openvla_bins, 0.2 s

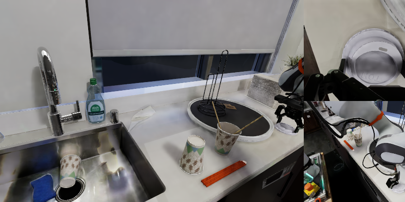R 717 144 838, -6 92 40, -29 -40 87, 86. Camera 446, 6 -91 -41

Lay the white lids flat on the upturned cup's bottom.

128 128 128 128 128 128 175
